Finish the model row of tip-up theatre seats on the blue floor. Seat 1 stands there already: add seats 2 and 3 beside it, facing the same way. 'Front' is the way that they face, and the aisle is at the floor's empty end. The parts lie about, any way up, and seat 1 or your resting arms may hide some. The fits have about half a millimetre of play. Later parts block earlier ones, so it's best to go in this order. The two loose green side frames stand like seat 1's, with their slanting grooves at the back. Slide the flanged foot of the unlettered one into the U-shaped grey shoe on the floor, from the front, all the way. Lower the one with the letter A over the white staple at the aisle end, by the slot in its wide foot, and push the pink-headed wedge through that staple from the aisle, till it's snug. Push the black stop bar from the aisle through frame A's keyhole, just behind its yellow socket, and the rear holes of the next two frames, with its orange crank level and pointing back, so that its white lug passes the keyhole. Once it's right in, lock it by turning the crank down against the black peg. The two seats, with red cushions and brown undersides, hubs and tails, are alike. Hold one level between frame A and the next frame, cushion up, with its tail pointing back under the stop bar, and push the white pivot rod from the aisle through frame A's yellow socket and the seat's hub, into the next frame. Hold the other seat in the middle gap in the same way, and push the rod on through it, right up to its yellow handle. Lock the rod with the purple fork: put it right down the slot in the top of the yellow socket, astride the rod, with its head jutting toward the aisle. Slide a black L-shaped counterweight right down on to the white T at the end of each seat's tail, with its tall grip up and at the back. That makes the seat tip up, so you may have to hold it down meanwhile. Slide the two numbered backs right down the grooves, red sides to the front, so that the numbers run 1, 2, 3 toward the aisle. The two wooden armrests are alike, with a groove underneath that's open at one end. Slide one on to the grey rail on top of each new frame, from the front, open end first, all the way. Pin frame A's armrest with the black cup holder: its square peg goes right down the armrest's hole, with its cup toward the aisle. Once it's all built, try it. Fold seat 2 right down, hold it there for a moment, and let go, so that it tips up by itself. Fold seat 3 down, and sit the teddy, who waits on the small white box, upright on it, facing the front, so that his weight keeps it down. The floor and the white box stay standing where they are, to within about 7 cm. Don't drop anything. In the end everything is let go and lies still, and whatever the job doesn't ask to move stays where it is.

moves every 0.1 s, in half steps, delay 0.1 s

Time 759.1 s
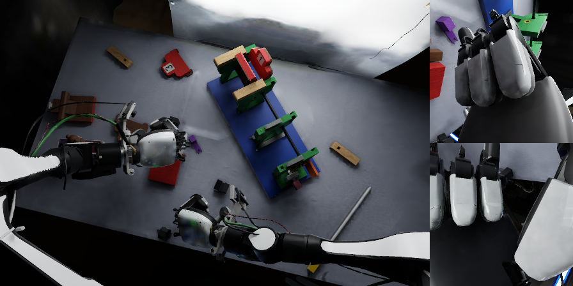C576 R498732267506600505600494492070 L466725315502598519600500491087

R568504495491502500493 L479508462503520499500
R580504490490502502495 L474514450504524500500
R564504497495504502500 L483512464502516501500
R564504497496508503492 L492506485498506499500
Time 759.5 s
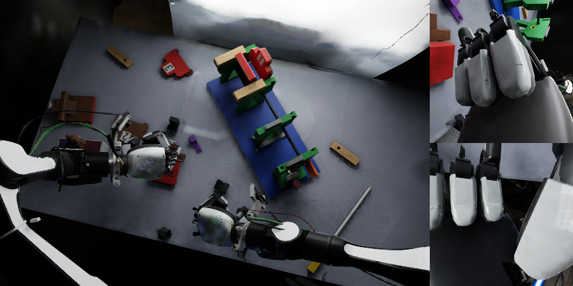C576 R509732266506600499600494493064 L462727307505598521597500477087

R570506491494508503493
R581508488492510503495
R563504496497508501500
R561504491499508502492
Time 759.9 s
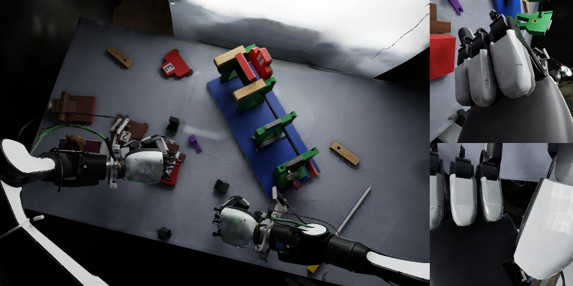C576 R521733263503600495599496488058 L462727306506598521597499476087

R568504486498510504492
R581508479496512503494
R560504488498510499500
R558504487498510499492
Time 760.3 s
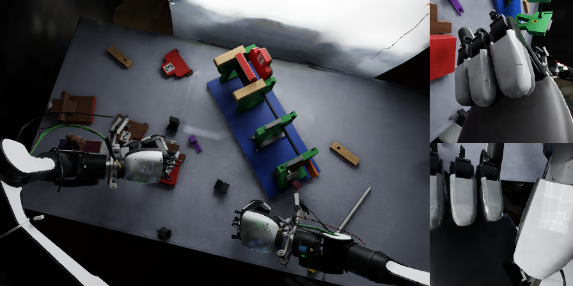C576 R532734260500600494598499483050 L462727306506598521597499476087

R563500483500512504492
R576504474498516504494
R559504486500512500500
R556502484501512498493
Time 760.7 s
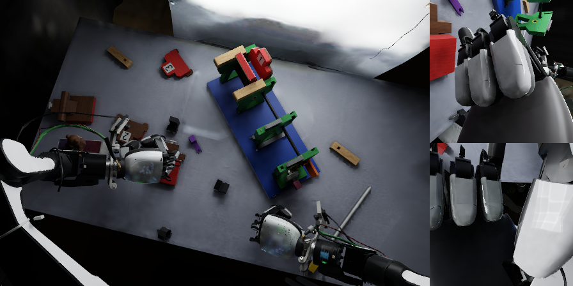C576 R543735257497600493597501474043 L462727306506598521597499476087

R560498479502514501493
R574500471499516502495
R552500482500512500500
R552498482501514498500
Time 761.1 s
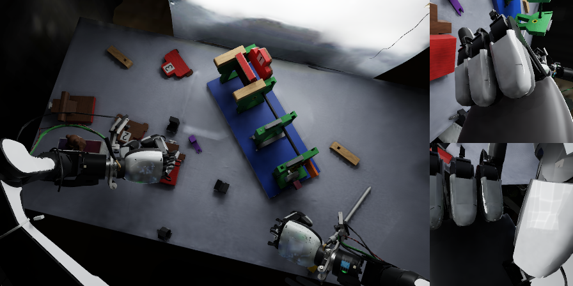C576 R555735253496600494594502465037 L462727306506598521597499476087

R559496477503518499500
R570500469501518498500
R547500479500512500500
R547498479501514498500
